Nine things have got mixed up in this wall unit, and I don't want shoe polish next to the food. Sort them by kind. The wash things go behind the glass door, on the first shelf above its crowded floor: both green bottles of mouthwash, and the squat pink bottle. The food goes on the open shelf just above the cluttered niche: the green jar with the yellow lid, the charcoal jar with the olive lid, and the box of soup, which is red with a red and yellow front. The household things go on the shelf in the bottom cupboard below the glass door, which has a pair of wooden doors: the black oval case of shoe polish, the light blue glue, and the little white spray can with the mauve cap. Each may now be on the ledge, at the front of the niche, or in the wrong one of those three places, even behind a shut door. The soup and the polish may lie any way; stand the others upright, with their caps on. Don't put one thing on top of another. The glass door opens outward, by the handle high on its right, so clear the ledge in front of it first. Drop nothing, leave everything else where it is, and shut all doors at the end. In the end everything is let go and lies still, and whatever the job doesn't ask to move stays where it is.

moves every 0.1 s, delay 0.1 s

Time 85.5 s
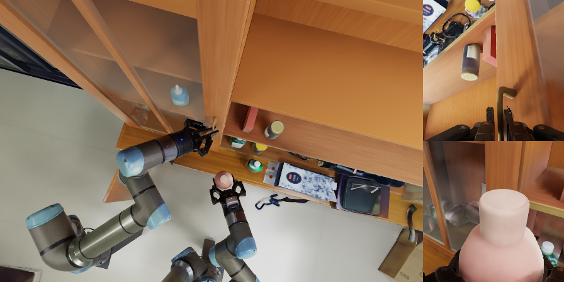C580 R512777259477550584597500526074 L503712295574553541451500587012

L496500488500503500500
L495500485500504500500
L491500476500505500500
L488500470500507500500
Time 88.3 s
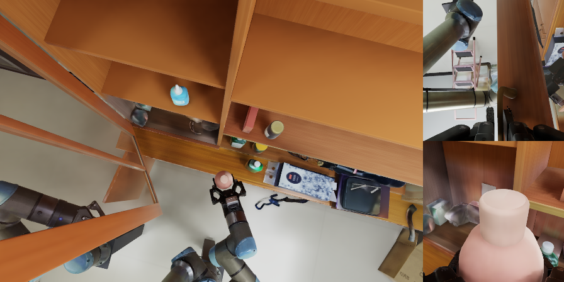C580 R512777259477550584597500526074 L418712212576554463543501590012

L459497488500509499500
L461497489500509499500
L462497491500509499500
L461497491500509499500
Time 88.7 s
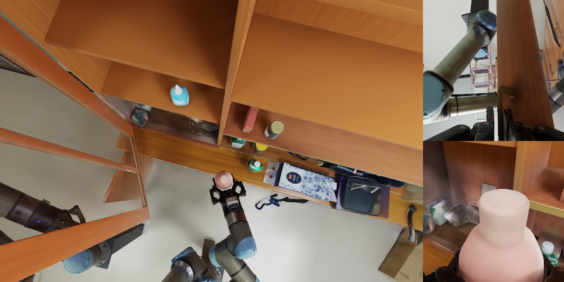C580 R512777259477550584597500526074 L405712209572554456552500585012

L460497493500509499500
L458498495500510500500
L461499497500509500500
L500500500500500500500
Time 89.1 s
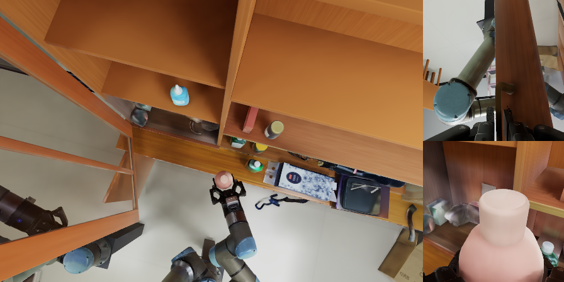C580 R512777259477550584597500526074 L393711207568553450560499580012

L500500500500500500500
L502500501
L506502501
hold
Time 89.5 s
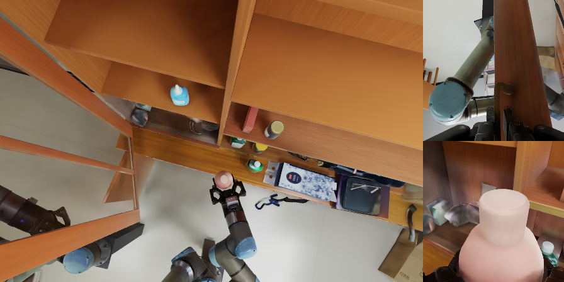C580 R512777259477550584597500526074 L394711208569553450559499581012

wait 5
L500500499
L499500499499501500500
L498501499499502500505
L498500499500502500505
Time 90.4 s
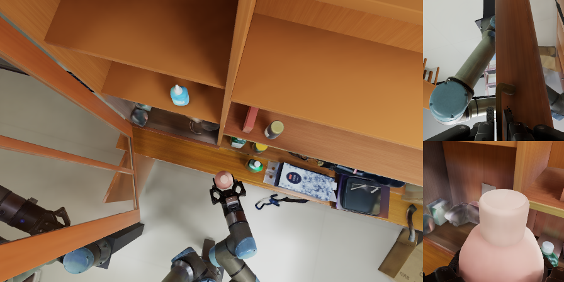C580 R512777259477550584597500526074 L394711207568553449560500580012

L499500500500501500505
hold
hold
hold
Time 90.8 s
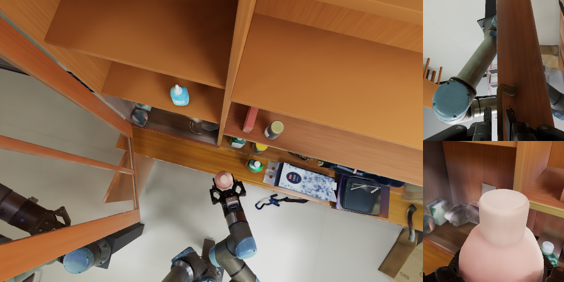C580 R512777259477550584597500526074 L394711207568553448560500580017

hold
L499500499501500500495
L497500498501500500495
L496500498501500500495
L496501499
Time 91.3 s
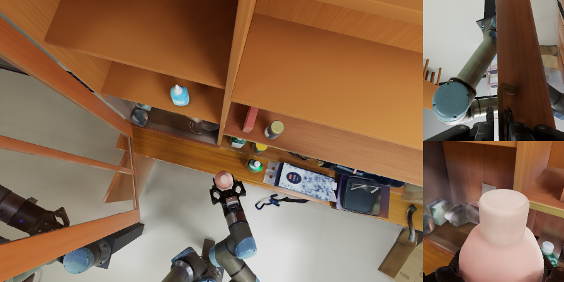C580 R512777259477550584597500526074 L393711207568553449560499580012

L496501499
L496501499500501501500
L495501499
L494501499499502501500
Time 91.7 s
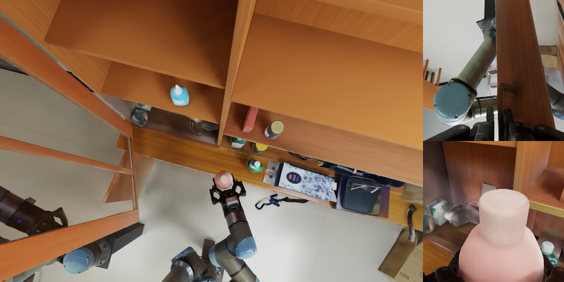C580 R512777259477550584597500526074 L392711207568553449561499580012

L491501498
L488500498500503500500
L482500498500504500500
L477500498500506500500
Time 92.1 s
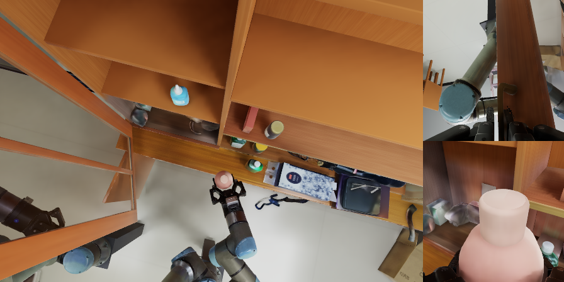C580 R512777259477550584597500526074 L388711207566553447563499577012

L478501499500505500500
L482501500500504500500
L490501500
L495501500
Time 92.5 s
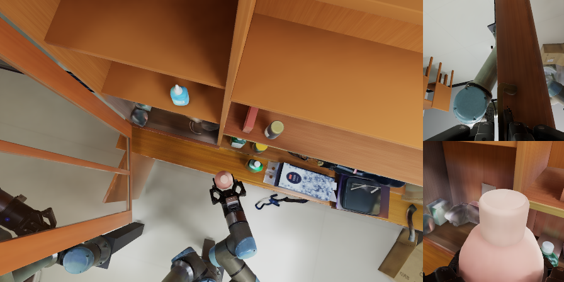C580 R512777259477550584597500526074 L381711206563553443567500574012

hold
hold
R492495508
R484490515499501500490
R469480528499503500490
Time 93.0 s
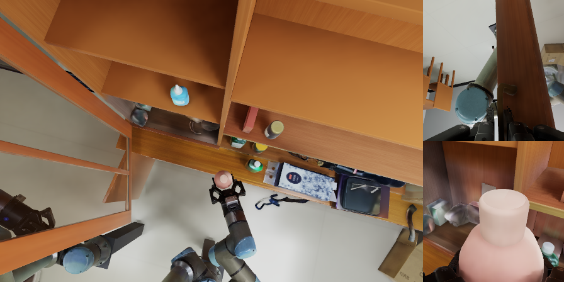C580 R509776262478550584597500526074 L381711206563553443567499574012

R461475534499504500490
R451469543499504500490
R449468546499504500490
R447466548499505501490
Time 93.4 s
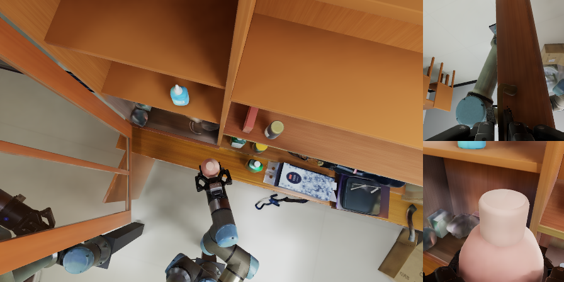C580 R493765276482551584598500521074 L381711206563553443567500574012

R447467548499505501490
R447467548499505500490
R446467548500505500490
R446469549500505500490
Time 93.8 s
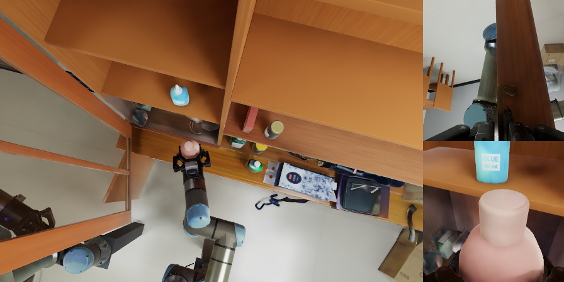C580 R473753293488552584599501514074 L381711206563553443567500574012

R447470549500504501490
R447471552500504500490
R448473552500504500490
R448477555500505499490
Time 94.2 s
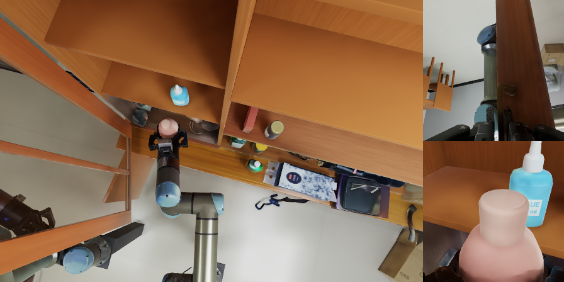C580 R454742311492552585600501508074 L381711206563553443567500574012

R449480556500504500490
R451484560501504500490
R453487561501504500490
R461493558501504499490
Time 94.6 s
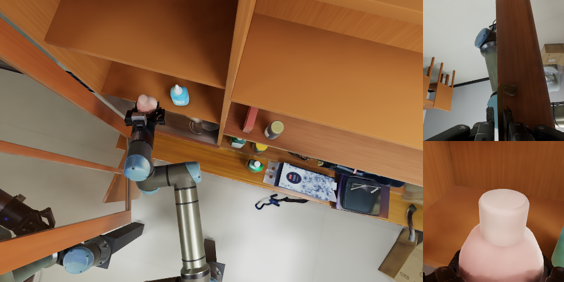C580 R438735329496551586600501504074 L381711206563553443567500574012

R468497552
R480503542501501499490
R487505535
R495508525
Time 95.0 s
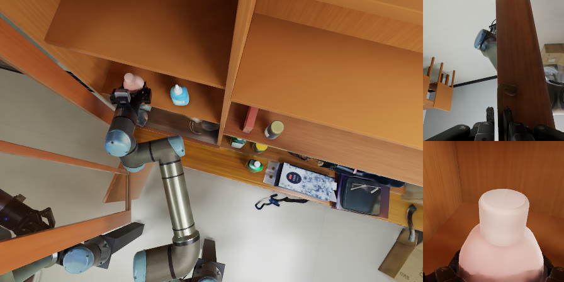C580 R427734349499550587600500501074 L381711206563553443567500574012

R498507521
R500510515
R500511512
R500511507
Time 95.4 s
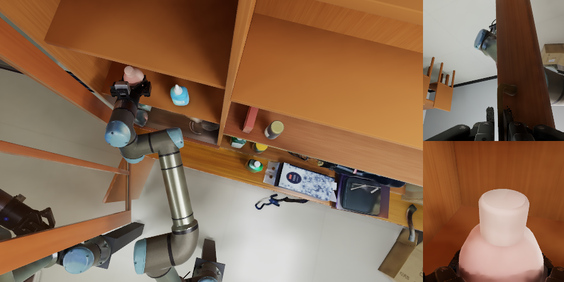C580 R426737355500550586600500501074 L381711206563553443567500574012

R500510505
R500507502
R499505501
hold
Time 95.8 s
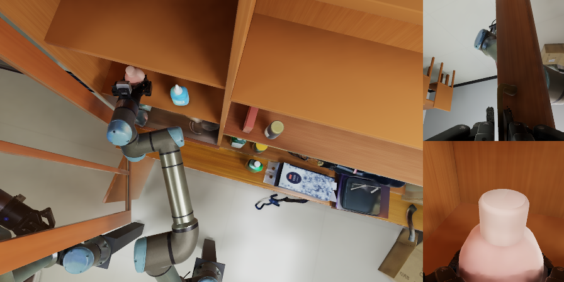C580 R426740356500550586600500501074 L381711206563553443567500574012

hold
hold
R500505500
R500510500
R500512500
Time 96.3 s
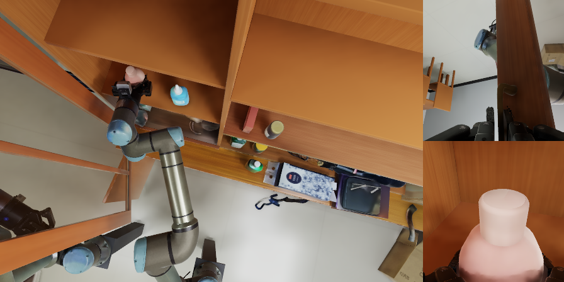C580 R426743356500550586600500501074 L381711206563553443567500574012

R500506499
R500502499
hold
R500497499
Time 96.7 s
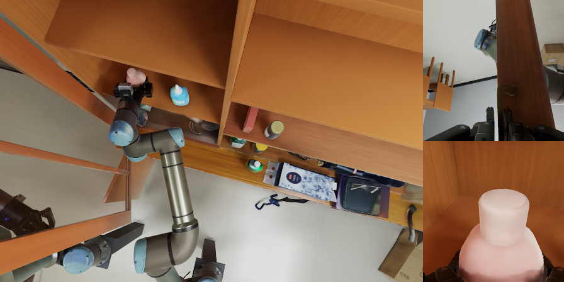C580 R426745356499550586600500501074 L381711206563553443567500574012

R500497499
R500498499
hold
hold
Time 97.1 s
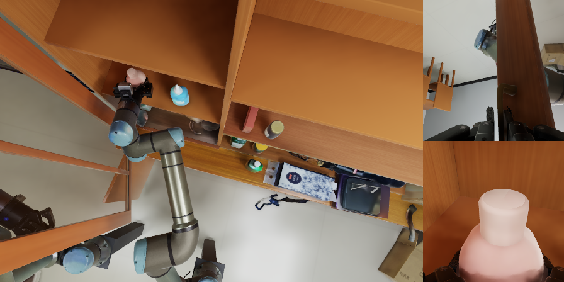C580 R426744356499550587600500501074 L381711206563553443567500574012

R500500500500501500514
R500500500500501500514
R500501499500500500514
R500502500500500500508
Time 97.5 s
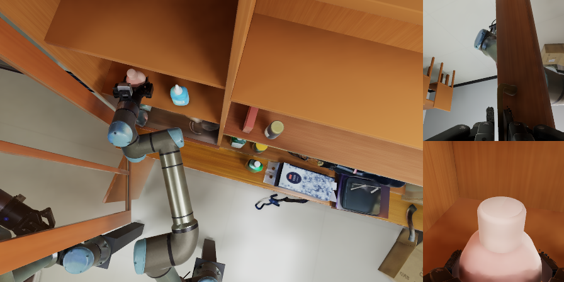C580 R426743356500550587600500500088 L381711206563553443567500574012

R500501496
R501498492
R500499483
R500497478
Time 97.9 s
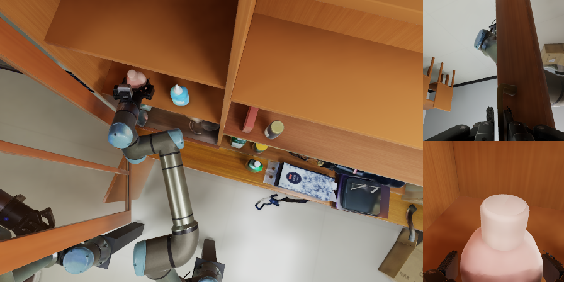C580 R426744353500550587600500500087 L381711206563553443567500574012

R499496475
R499495476
R499494476
R499493476
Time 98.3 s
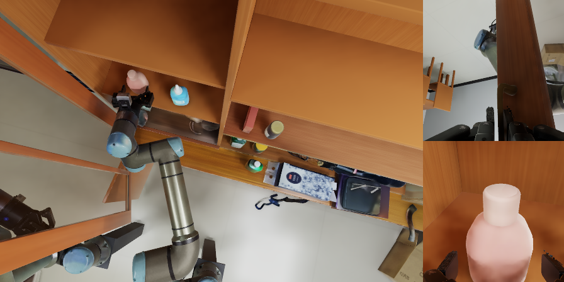C580 R426742344500550587600500500087 L381711206563553443567500574012

R499491474
R500490472
R500493481
R500497491
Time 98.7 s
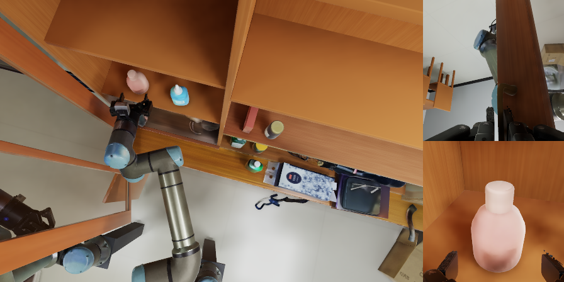C580 R426739335500550587600500500087 L381711206563553443567500574012

hold
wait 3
R513499493499500500500
R527498486
R545496478498500500500
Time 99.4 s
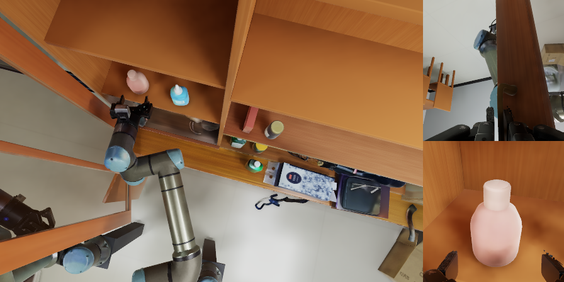C580 R428739334500550586600500500087 L381711206563553443567500574012

R553495475
R560494473498500501500
R561495473498500500500
R556495476497500500500
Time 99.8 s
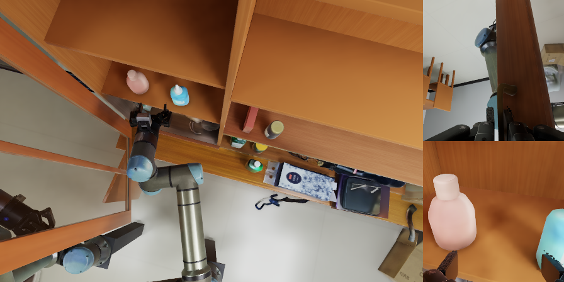C580 R451737324500552585600500500087 L381711206563553443567500574012

R551496478
R539497484
R531498488499499500500
R516499494
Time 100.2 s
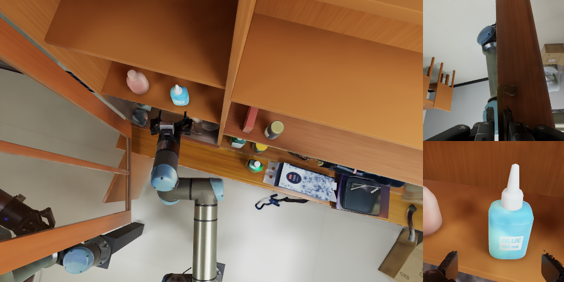C580 R465735318500554584600500500087 L381711206563553443567500574012

R507501498
hold
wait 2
R501504512
R503508524
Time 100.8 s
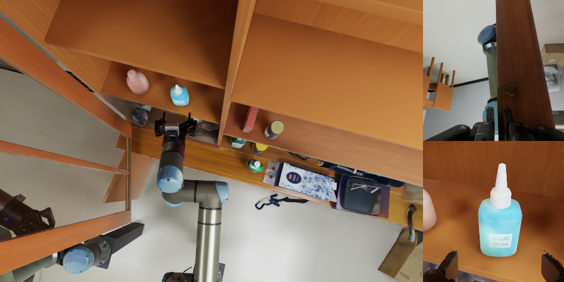C580 R468735317499555584600500501087 L381711206563553443567500574012

R503511536
R502512539
R501509537
R500508533
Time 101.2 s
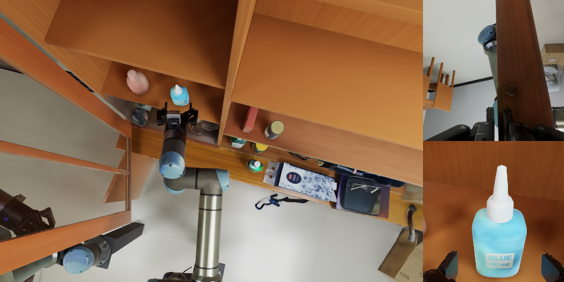C580 R469739331499554584600500501087 L381711206563553443567500574012

R500505524
R500505518
R500502509500501500460
R500502505500501500460
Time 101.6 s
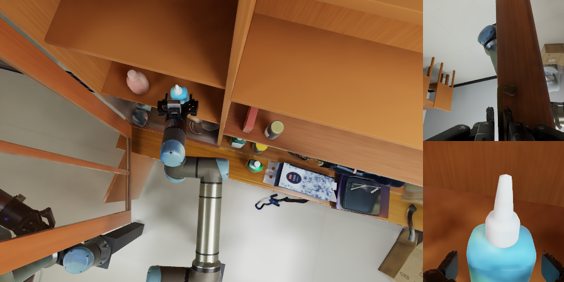C580 R469740338500554584600500501086 L381711206563553443567500574012

R500501501500500500460
R501501501500500500460
R500501501500500500460
R500501501500500500460
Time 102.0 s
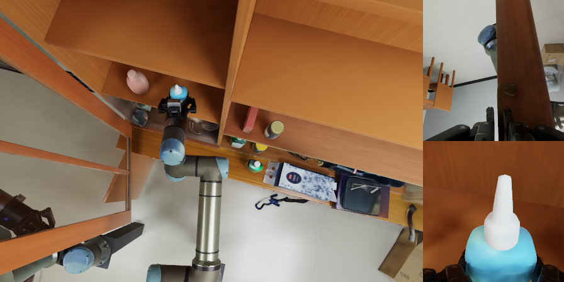C580 R469740338500554584600500500060 L381711206563553443567500574012

R500501501500500500460
hold
hold
hold
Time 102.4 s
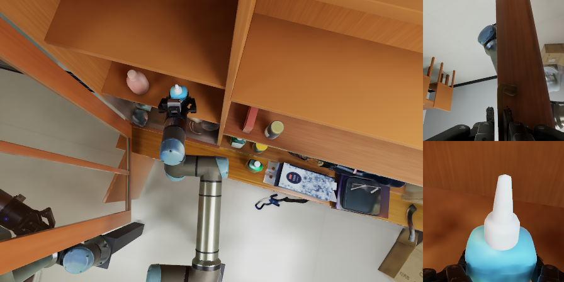C580 R469740338500554584600500500060 L381711206563553443567500574012

hold
R500494500
R500486500
R500480497
R499478494
R499480487
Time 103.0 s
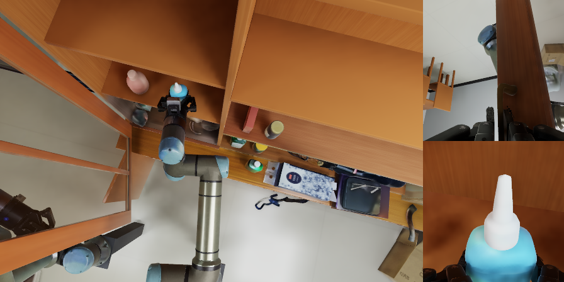C580 R469736338500555583600500500060 L381711206563553443567500574012

R499478482
R497483475
R495487472
R489497464499499500490
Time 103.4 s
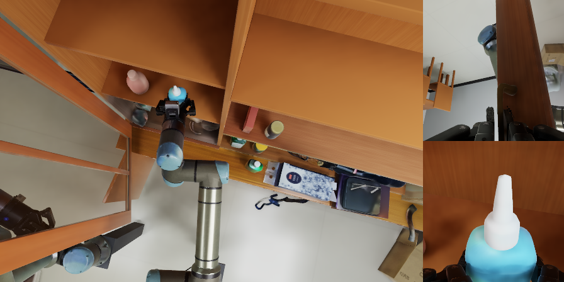C580 R468731330500555584600500500060 L381711206563553443567500574012

R485504459
R480520453498499500490
R477528451
R475543453499499500490
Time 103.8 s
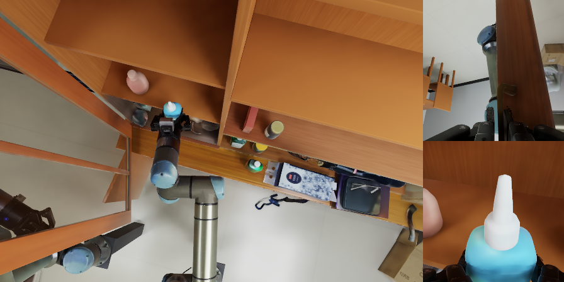C580 R463735317499557582600500501060 L381711206563553443567500574012

R474550455
R475558460499499500490
R475560462
R476563467500499500490
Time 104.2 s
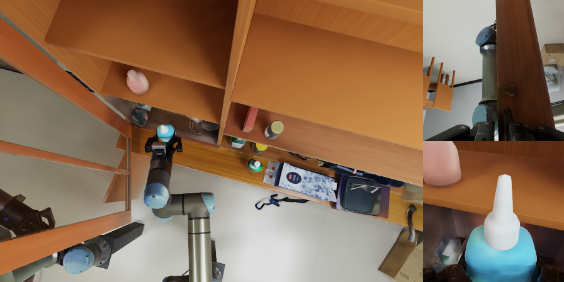C580 R453758300499558581600500502060 L381711206563553443567500574012

R476563468500498500490
R476565471
R476565473
R476567477
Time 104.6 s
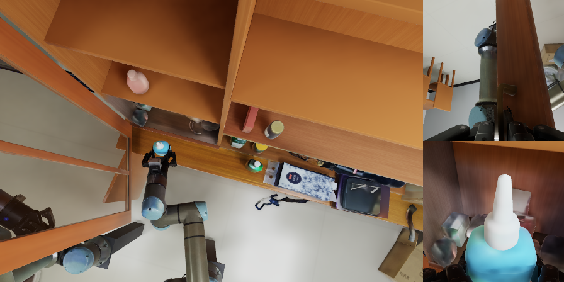C580 R446780290497558581600500504060 L381711206563553443567500574012

R476570479500499500490
R476571481
R477571483501498500490
R477572486
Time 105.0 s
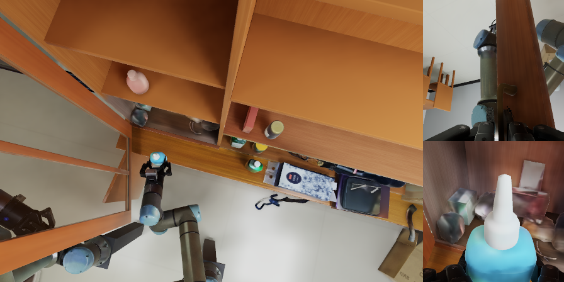C580 R436809282496558581600500505060 L381711206563553443567500574012

R478572488
R477572490501499500490
R477573492
R477573494502499500490
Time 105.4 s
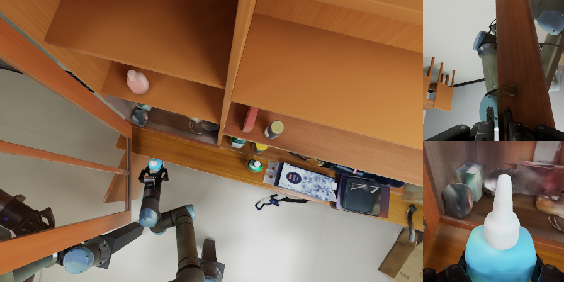C580 R428836278495557582600499506060 L381711206563553443567500574012

R478574496502500500490
R479573498503500500490
R478573500503500501490
R478573502503500501490
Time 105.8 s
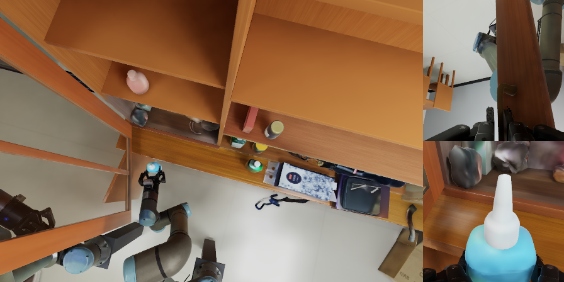C580 R420863277495554584600499506060 L381711206563553443567500574012

R479573504503500501490
R480571510503500500490
R481568513503500500490
R482567520
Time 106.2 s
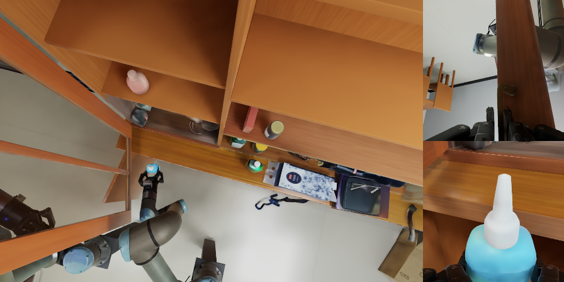C580 R413890280495552586600499506060 L381711206563553443567500574012

R483567524502500501490
R484566532
R485565536
R488563541500498500490
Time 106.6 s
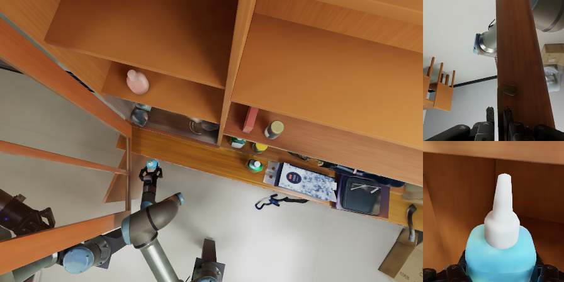C580 R406914290495550586600500506060 L381711206563553443567500574012

R491562544499497500490
R494560547498495500490
R495559549497494500490
R497553549497493499490
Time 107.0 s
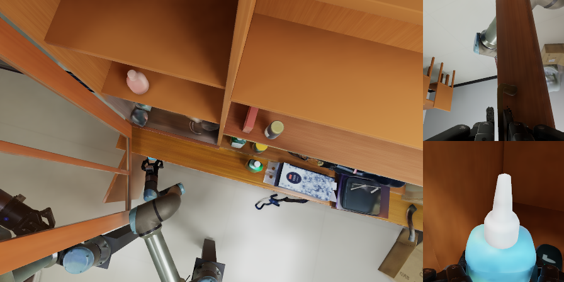C580 R404937307490552585599500511060 L381711206563553443567500574012

R497548549497494499490
R497534542498496500490
R497525535
R497513525
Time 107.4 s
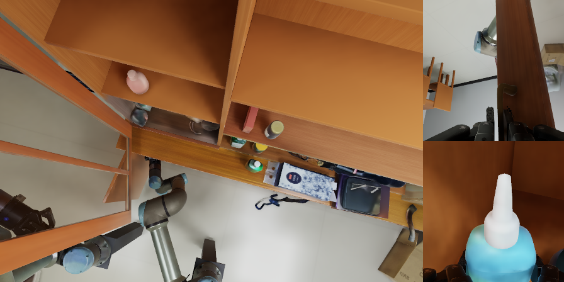C580 R402952323486555583599500517060 L381711206563553443567500574012

R497509521
R498507514
R498508512
R499509506
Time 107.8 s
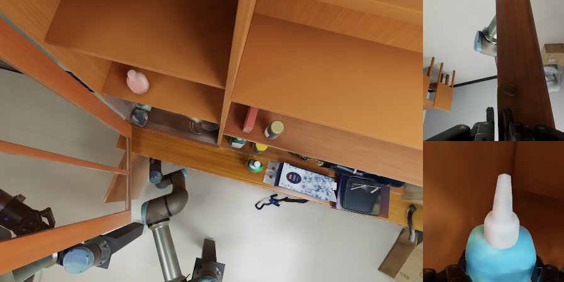C580 R401955329486555583599500517060 L381711206563553443567500574012

R499508504
R500505501
R499501502
R499499501
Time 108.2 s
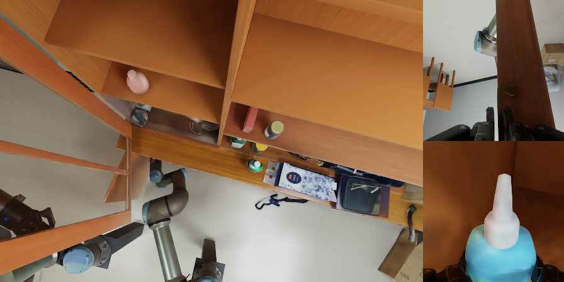C580 R401958330486555583599500517060 L381711206563553443567500574012

hold
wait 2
R500505500
R500510500
R500512500
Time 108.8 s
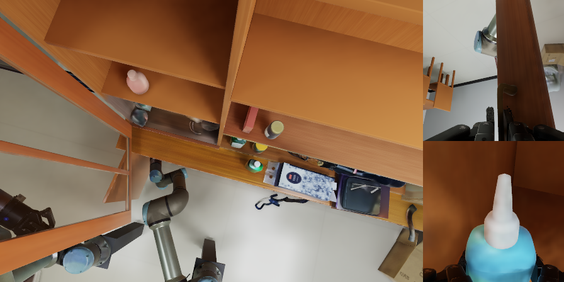C580 R401959330486554583599500517060 L381711206563553443567500574012

R500510500
R500505501
R500502501
hold
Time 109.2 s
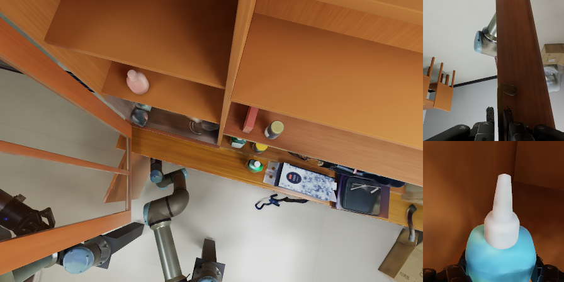C580 R401962330486555583599500517060 L381711206563553443567500574012

hold
hold
R500500500500499500526
R500500500500499500526
R500500499500499500526
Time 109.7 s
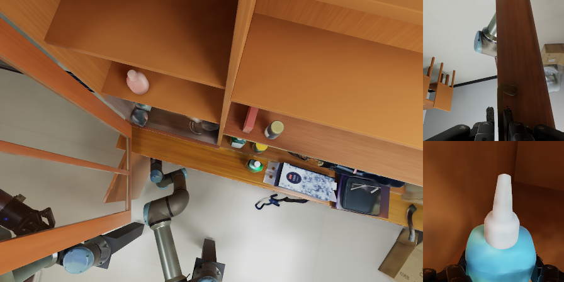C580 R401962330485554583598500517064 L381711206563553443567500574012

R500500499500500500518
R502498490500500500507
R503496482
R504493472
